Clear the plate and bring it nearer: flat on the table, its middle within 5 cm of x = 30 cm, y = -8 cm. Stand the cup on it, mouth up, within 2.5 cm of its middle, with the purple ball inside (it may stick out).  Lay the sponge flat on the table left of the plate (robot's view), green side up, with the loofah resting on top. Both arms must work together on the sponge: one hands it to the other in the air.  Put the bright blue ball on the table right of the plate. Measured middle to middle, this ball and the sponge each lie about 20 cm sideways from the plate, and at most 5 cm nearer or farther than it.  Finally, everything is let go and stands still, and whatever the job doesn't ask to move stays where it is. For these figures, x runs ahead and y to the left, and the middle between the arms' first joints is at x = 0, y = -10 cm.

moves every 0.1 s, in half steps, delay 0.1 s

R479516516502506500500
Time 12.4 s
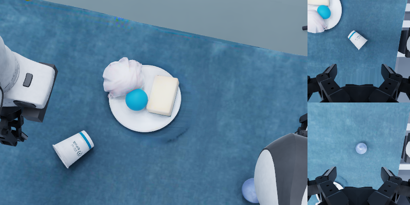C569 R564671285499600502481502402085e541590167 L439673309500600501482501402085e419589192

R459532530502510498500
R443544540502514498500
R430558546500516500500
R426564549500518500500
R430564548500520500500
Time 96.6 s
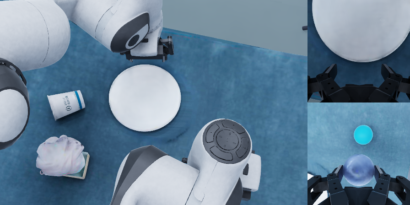C569 R525712283500600499481499402059e490613175 L495741376503600497400503502085e431619295

L488512523505504507500
L488506521507502505500
L485502519507502505500
L485500519507502505500
L483500520505502507500
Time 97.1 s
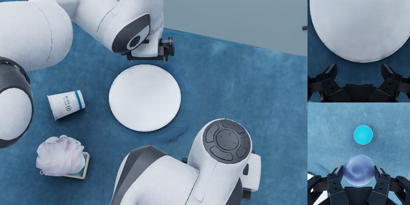C569 R525712283500600499481499402059e490613175 L495743376503600497400503502085e432621296

L485500517505502507500
L485500517505502507500
L485500517505502507500
L483500518505502507500
L483500518505502507500
L487500515505502505500
L488500511
L490500510
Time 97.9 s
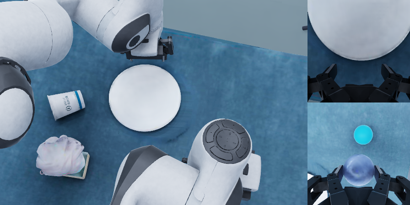C569 R525712283500600499481499402059e490613175 L494743377502600498400502503085e432621296

L490500510
L490500510
L490500510
L490500510
L493500507
L497500505
hold
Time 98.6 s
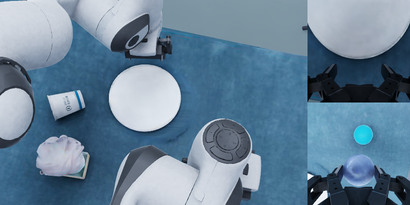C569 R525712283500600499481499402059e490613175 L493743378500600499400500504085e432621296

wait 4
L501514504
L501530506
L503536504
L504540499
L504528489
L502516481
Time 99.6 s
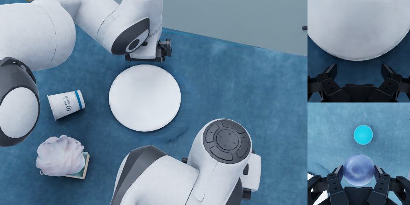C569 R525712283500600499481499402059e490613175 L493747379500600500400500505085e433623297

L500506469
L498500458
L495496444
L493490434
L488484427
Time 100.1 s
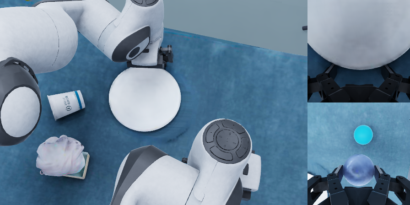C569 R525712283500600499481499402059e490613175 L495751375501600500400501505085e433623297

L485480423
L482482420
L480482420
L478482421
L478482421
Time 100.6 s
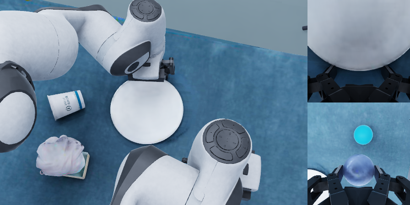C569 R525712283500600499481499402059e490613175 L495751365501600500400501505085e433618294

L476482421
L477484423
L477484423
L477484423
L477484423
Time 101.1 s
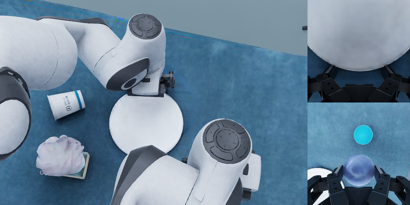C569 R525712283500600499481499402059e490613175 L495751356500600500400501505085e433613291

L477482423
L479482423
L479482423
L481482422
L483482422
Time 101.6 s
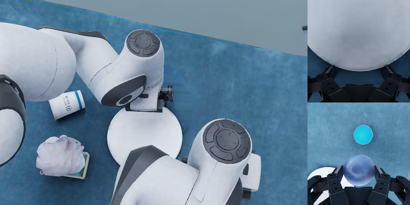C569 R525712283500600499481499402059e490613175 L494751346501600500400501505085e433609287

L483484422
L483484422
L483484422
L483484424
L483484424
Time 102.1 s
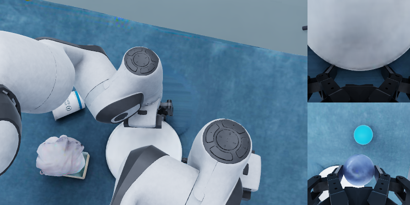C569 R525712283500600499481499402059e490613175 L494750334501600499400501505085e434604283

L483484424
L484484428
L483484432
L485484442
L483484454
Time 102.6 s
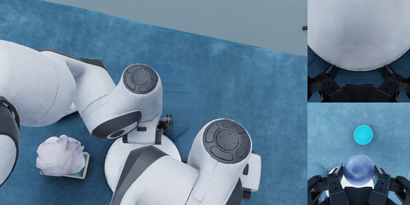C569 R525712283500600499481499402059e490613175 L493750325501600499400501505085e435601279

L484484460
L485486464
L486488462
L486488462
L486488460
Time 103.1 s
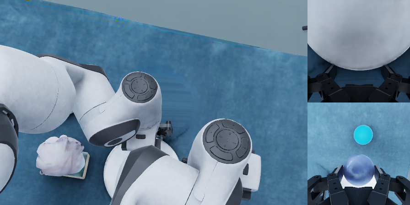C569 R525712283500600499481499402059e490613175 L493750320501600500400501505085e435599277

L487488464
L486488470
L487488476
L486488480
L486488482
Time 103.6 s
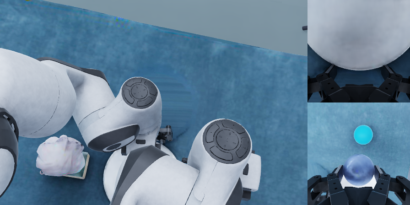C569 R525712283500600499481499402059e490613175 L493750318501600499400501505085e436599276

L489488484
L491490485
L491492487
L491494487
L492494489
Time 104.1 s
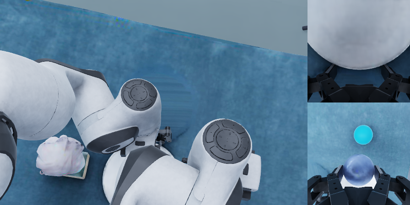C569 R525712283500600499481499402059e490613175 L492749317500600500400500504085e436598275

L492494489
L492494489
L492494489
L492494489
L494494491
L495494493
L495496497
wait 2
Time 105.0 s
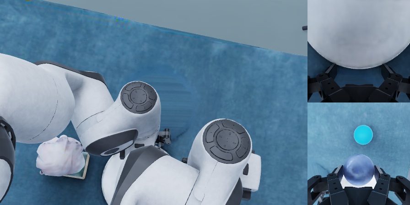C569 R525712283500600499481499402059e490613175 L491748316500600500400500504085e436597273

hold
hold
L501478514
L501456528
L496416533500496498500
L487386537500492500500
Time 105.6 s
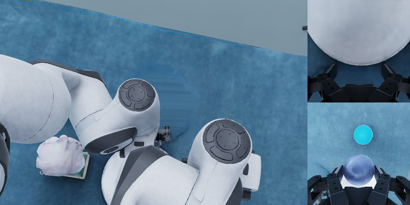C569 R525712283500600499481499402059e490613175 L492747316501600501400501502085e434596273

L473366530500486500500
L463358519502482500500
L453376507502478498500
L443394501501474496500
L436428498499468494500
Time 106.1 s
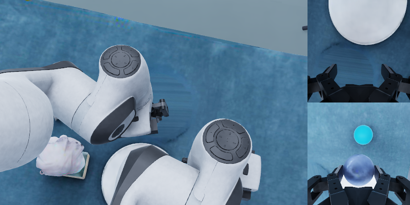C569 R525712283500600499481499402059e490613175 L490725323506600501401506489085e433586255

L437454500498462490500
L440474504495458487500
L444488505495456485500
L447492508495456483500
L449494512496456480500
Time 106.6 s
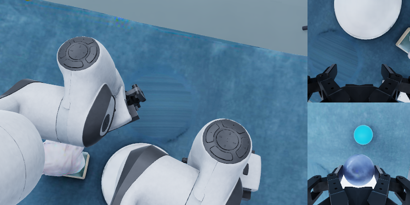C569 R525712283500600499481499402059e490613175 L477716325512599503410512459085e437583237

L452494515498454478500
L452494517498454478500
L453494519498454478500
L455494519498454478500
L455492519496454478500
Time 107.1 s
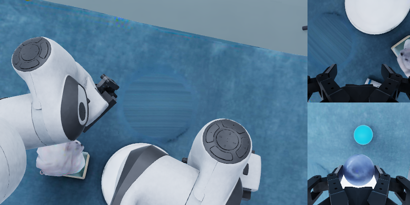C569 R525712283500600499481499402059e490613175 L465717328521598506430520431085e436582236

L457492519496454478500
L457492521493454477500
L459492520491454475500
L459492518489454474500
L463494517484454472500
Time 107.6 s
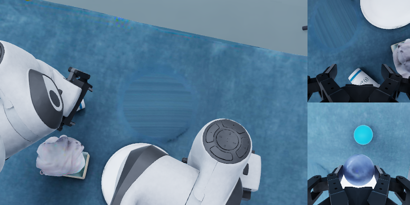C569 R525712283500600499481499402059e490613175 L453716331529595512457524413085e434582236

L465494519484454471500
L467494521484454469500
L470494524484454469500
L471494528483454467500
L472494534483454467500
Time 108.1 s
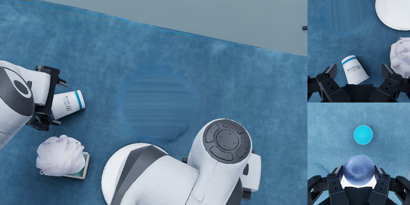C569 R525712283500600499481499402059e490613175 L441716332536592514489519403085e432582237

L473494538485452464500
L473510540485454464500
L473524540485456464500
L488524535488470472500
L498532533491480475500
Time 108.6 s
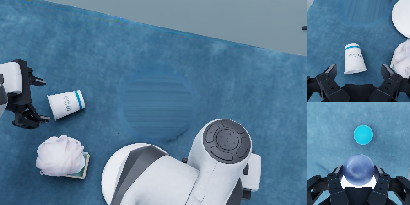C569 R525712283500600499481499402059e490613175 L431718334544588519521510403085e427582241

L507534533493486477500
L509534535494488481500
L507532533497490482500
L507530533497490484500
L505526534499492486500
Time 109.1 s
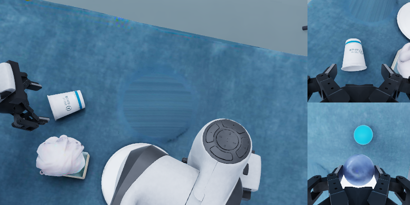C569 R525712283500600499481499402059e490613175 L429724335549585518531503405085e421584248

L505524534500492488500
L505522534502494489500
L504522532502494489500
L504520530502496489500
L506514529502498491500
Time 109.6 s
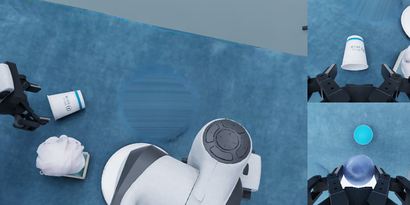C569 R525712283500600499481499402059e490613175 L428727336550584519536500407085e418586252

L508510529505500493500
L508506529505500493500
L510504529505500493500
L509504527505500493500
L509504527505500493500
L509504527505502493500
L509504527505502495500
L509504527505502495500
L509506525505502493500
L511506524505502493500
L511506524505502493500
L511504524505502493500
L509504525505502493500
L509504527505502495500
L509504527505502495500
L509504525505502495500
L511504524505502493500
L511504524505502493500
L511504524505502493500
L511504524505502493500
L511504524505502493500
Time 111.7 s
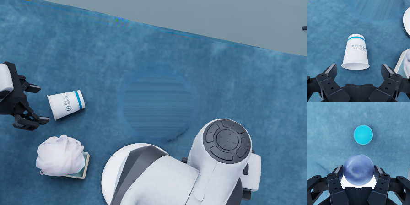C569 R525712283500600499481499402059e490613175 L428728336551584519537499407085e417586254

L510504522505502495500
L509504517503502495500
L508502509
L505500505
L505498503
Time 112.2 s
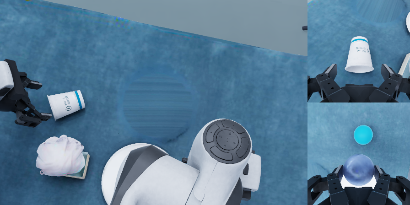C569 R525712283500600499481499402059e490613175 L428729339552583521537499407085e415587256

L506498501
L506498501
L515512503
L524526508
L531538510
L533548514
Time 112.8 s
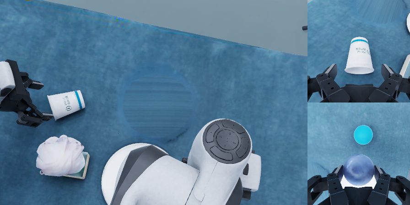C569 R525712283500600499481499402059e490613175 L429730339553582521537499407085e415588257

L534550516
L532546516
L527538515
L519524513
L514518511
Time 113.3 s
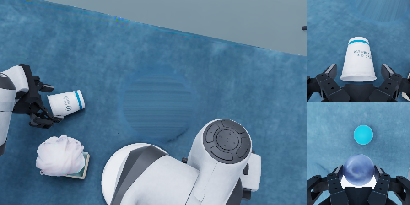C569 R525712283500600499481499402059e490613175 L434739341554582520537498407085e412592265

L514514509
L514514509
L518516509
L518516509
L516516509
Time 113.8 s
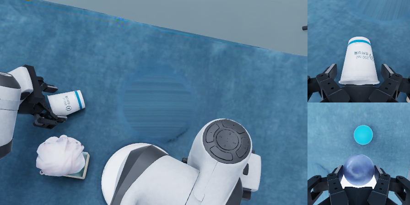C569 R525712283500600499481499402059e490613175 L436741342554582520537499407085e410594268

L514510508
L509506506
L507502507
L507498505
L507498505
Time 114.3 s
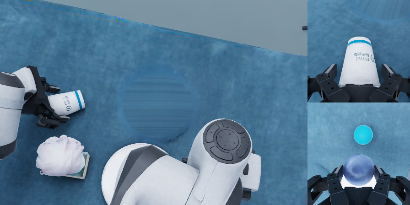C569 R525712283500600499481499402059e490613175 L437743342554582520537498407085e409596270

L507498503
L507498503
L507498503
L507498503
L507498503
L507498503
L504498501
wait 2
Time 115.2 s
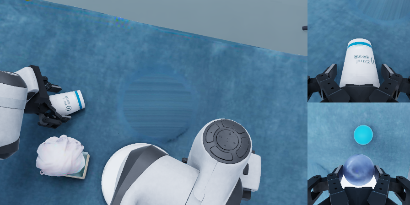C569 R525712283500600499481499402059e490613175 L438743343553582521537499407085e410596270

hold
hold
L500498500500498500460
L500498500500498500460
L500498500500500500460
L500498500500500500460
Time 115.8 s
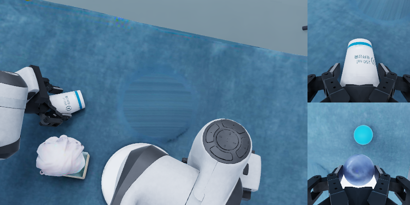C569 R525712283500600499481499402059e490613175 L437743343553582521537500407068e410596270

L500498500500500500460
L500498500500500500460
L500498498500500500460
L500498500500500500460
hold
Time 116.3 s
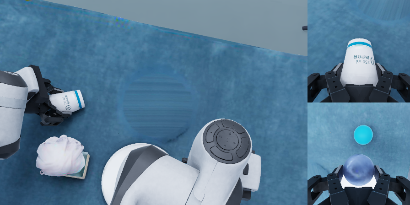C569 R525712283500600499481499402059e490613175 L437743343553582521537500407060e411595269

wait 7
L500470498
L500440498
L505404493496498499490
L511376482489496498490
L517360464482490500490
L521356449474486501490
L527372438468482502490
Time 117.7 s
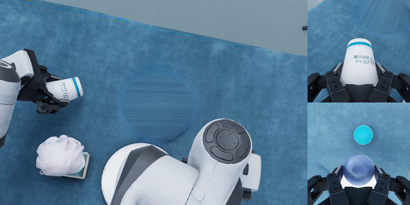C569 R525712283500600499481499402059e490613175 L439727346554582521539497408060e417589259

L529390431464478503490
L534426426458474504490
L536454424454472507490
L538480421453470507490
L540494423451468508490
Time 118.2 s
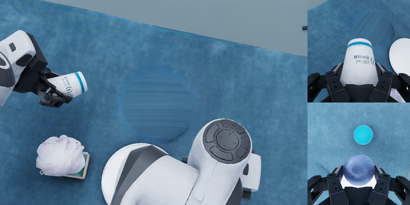C569 R525712283500600499481499402059e490613175 L446710339551585511551480417060e428583242

L540500425449466508490
L541502427449466508490
L539502427449466510490
L537500430449466510490
L537500430449466512490
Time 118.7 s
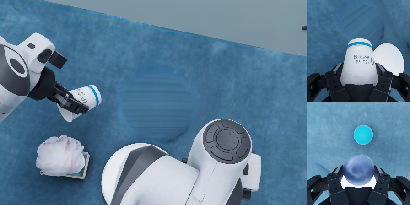C569 R525712283500600499481499402059e490613175 L454709330549587498565462434060e431582238

L536498432449466512490
L536498432450466514490
L536496434450466514490
L537496438452468515490
L537494440452468517490
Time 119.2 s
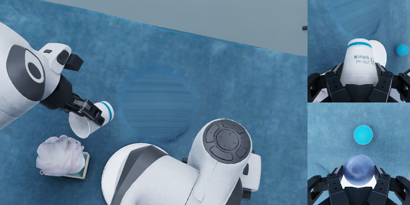C569 R525712283500600499481499402059e490613175 L462710320547586482578450462060e433582237

L538494442453468521490
L539494441452468524490
L540494443452470526490
L538494444452470526490
L538496446452470526490
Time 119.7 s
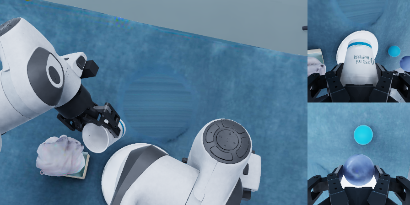C569 R525712283500600499481499402059e490613175 L472710309543584467588453494060e435582237

L538498446452470526490
L541500447450470524490
L541500447450470524490
L541502449450470524490
L539504450450470524490
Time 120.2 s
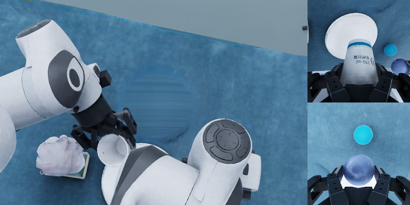C569 R525712283500600499481499402059e490613175 L480709300540579454592467522060e435583239

L537522452452472526490
L536540454454474525490
L531564459460480522490
L526584468465484519490
L522584477472488516490
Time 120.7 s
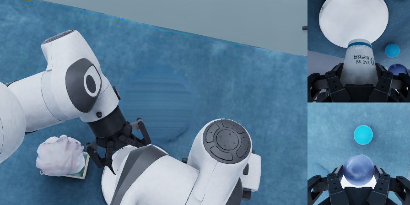C569 R525712283500600499481499402059e490613175 L487714292538572442590487542060e432585249

L519582484476490513490e471546612
L514574489480490510490e480544598
L509564494484492511490
L502556498488496511490
L498548500491498508490
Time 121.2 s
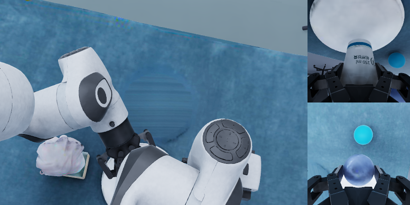C569 R525712283500600499481499402059e490613175 L491726289538568437588495548060e427590263

L496538503493498507490
L494534501495498507490
L492532502495500507490
L492530500495500507490
L492532500495500507490
